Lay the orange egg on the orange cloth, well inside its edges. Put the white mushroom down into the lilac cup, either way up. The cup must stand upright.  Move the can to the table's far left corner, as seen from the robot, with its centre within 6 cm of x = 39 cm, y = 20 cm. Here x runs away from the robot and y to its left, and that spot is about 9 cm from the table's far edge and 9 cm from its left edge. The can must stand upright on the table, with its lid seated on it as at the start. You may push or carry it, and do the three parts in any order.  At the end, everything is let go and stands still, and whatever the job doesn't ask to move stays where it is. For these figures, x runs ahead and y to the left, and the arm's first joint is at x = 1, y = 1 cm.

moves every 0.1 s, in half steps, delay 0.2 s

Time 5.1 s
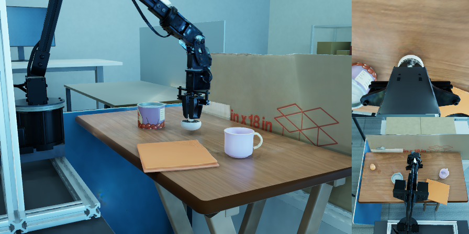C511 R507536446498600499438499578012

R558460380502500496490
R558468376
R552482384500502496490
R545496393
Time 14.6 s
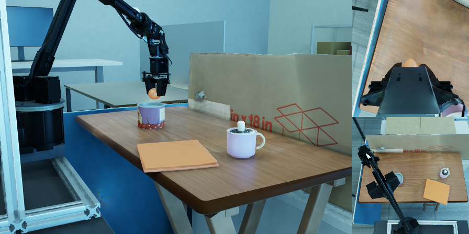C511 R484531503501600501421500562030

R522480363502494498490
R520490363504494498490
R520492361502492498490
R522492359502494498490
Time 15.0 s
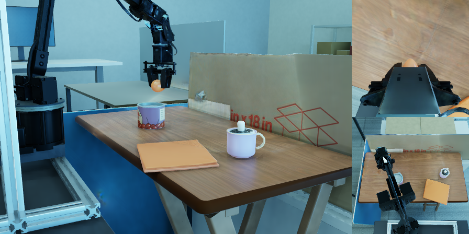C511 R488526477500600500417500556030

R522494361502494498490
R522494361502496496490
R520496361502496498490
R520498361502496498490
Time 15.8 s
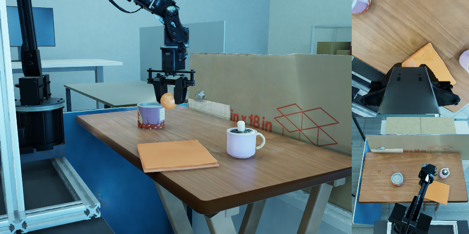C511 R496526421502600501410502543030

R499582454500502502490
R498560486
R496538498
R500516500
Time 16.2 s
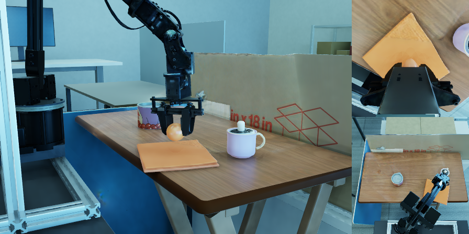C511 R499538407505600501409504542030

R500504500
hold
hold
R500500500500498500516
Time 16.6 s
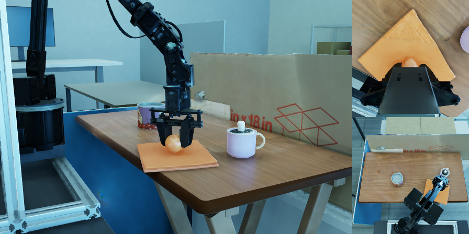C511 R499542406504600501409503542030

R500500500500498500516
R500500500500500500512
hold
hold
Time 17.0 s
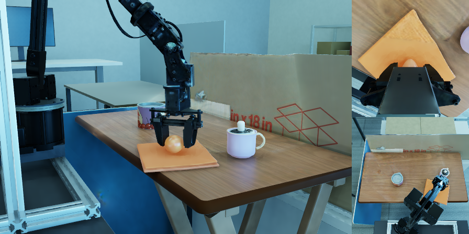C511 R499542406504600501409503542044

hold
R500480500
R500462500
R489444528504498498495
R480432555506496496495
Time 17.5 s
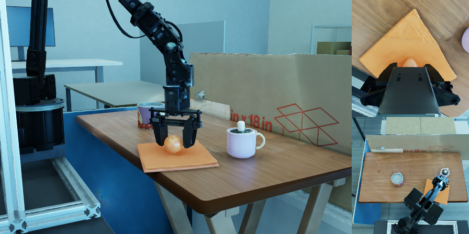C511 R497541407502600501409501542045

R469440591516490490500
R454458619526486489500
R444470626532484489500
R446474626532482487500
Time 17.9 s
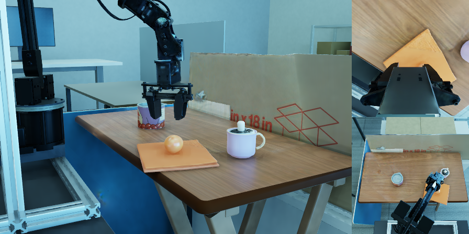C511 R493531418505599509407502537041

R450486617526484489500
R455494609522486491500
R468510571514490494500
R481524537506494498500
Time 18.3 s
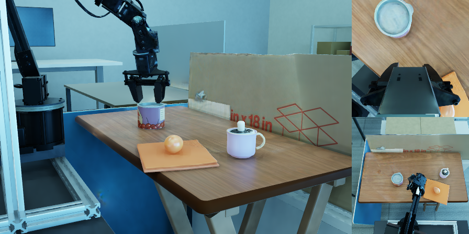C511 R483527443510595529404501529041

R492518514
R496504508
R498500504
R498500504
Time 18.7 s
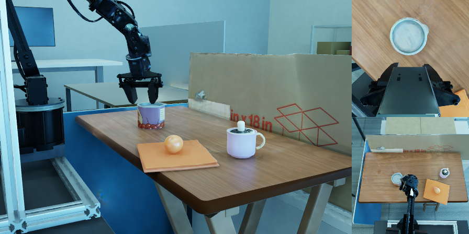C511 R481529450512593534403503526041

R498500504
R498500504
hold
hold
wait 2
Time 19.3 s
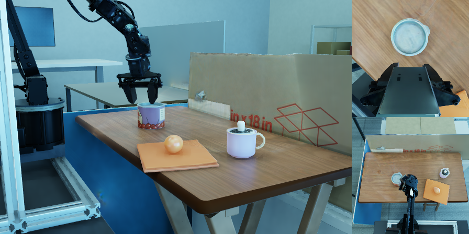C511 R480529450512593535403503526041

R500516500
R500530500
R498558500
R498574504
R497560518
R503534532
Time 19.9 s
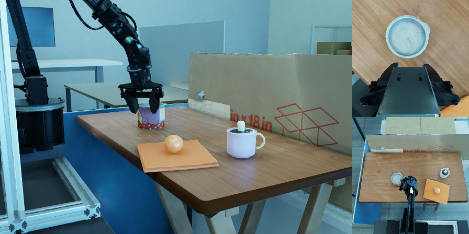C511 R481537451514592536404504528041

R509510538
R513500536
R523494547
R522494555
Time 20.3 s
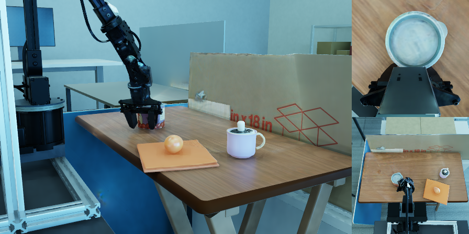C511 R480544455510594534404500527041

R524494567
R524496573
R522496575500494496500
R520498573
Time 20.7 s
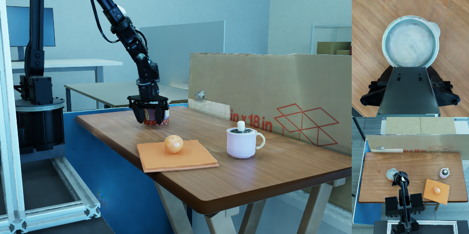C511 R484543466510593534404500529041

R522498575
R520498575
R520498573
R520498573
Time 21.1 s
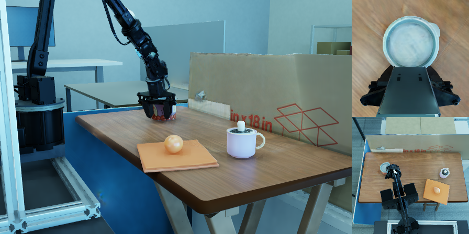C511 R488543480511593535404501528041

R516498561
R513496548
R507498524
R506498510
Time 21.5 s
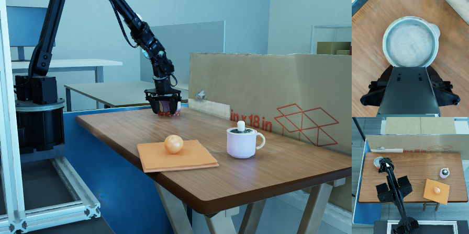C511 R491543493511593535404501527041

R504496502
R504494502
R504494502
R504494502
R504498502
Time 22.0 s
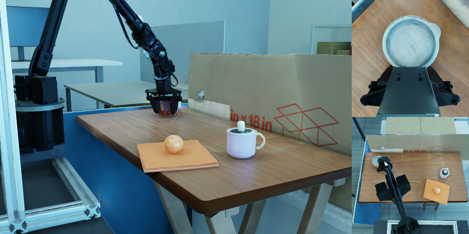C511 R491543495510593535404501527041

R504496502
hold
hold
hold
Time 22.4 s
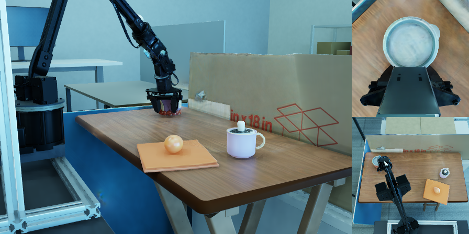C511 R491543495511593535403501526041

R498488486500502500515
R493476474502500500515
R491444468500500500510
R491416464
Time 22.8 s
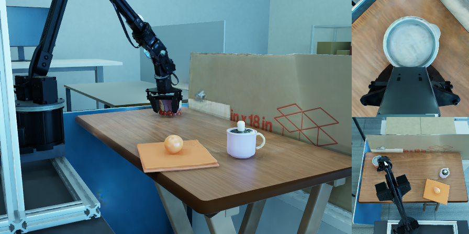C511 R491542495510593535403501526050

R497422474
R499444482
R498474488
R500492494
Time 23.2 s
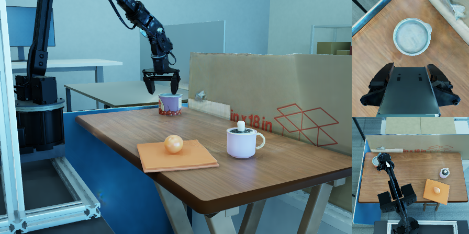C511 R489529490510593535403501525055

R502500494
R500500494
R500500496
R500500496
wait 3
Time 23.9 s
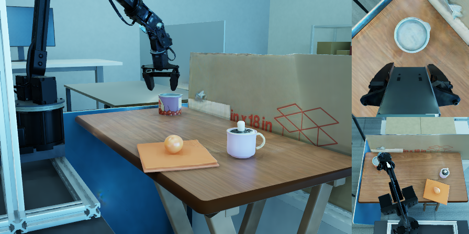C511 R489527489510593535403501525055

hold
hold
hold
hold
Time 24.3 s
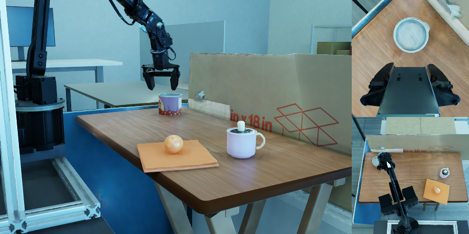C511 R490527489510593535403501525055

hold
hold
hold
hold
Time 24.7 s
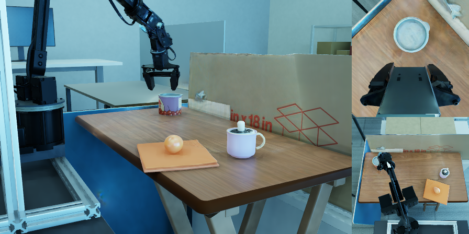C511 R489527489510593535403501525055

hold
hold
hold
hold
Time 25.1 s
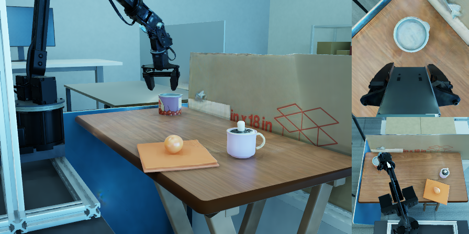C511 R489527489510593535403501525055

done
